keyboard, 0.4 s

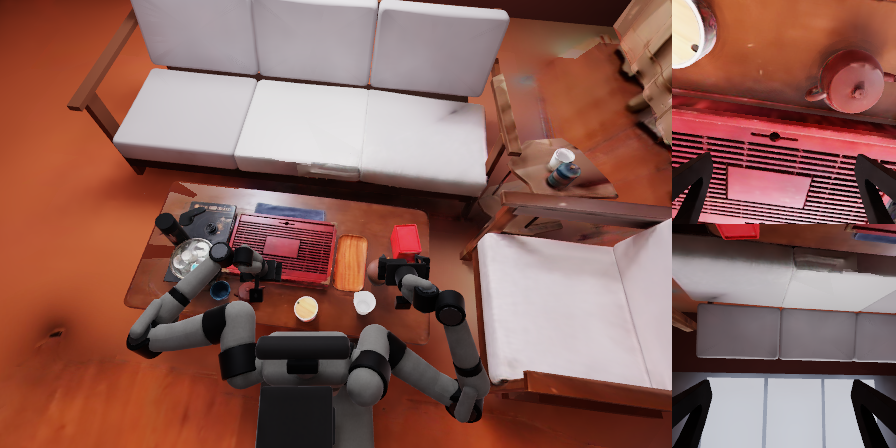R 201 919 388, 1 61 79, -100 2 0, 89. L -223 1174 416, 3 100 2, -100 3 0, 89. Camera 1374, 2 88 47, 100 -2 0

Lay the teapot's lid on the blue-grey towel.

L> a18 f15 w1 q11 x19
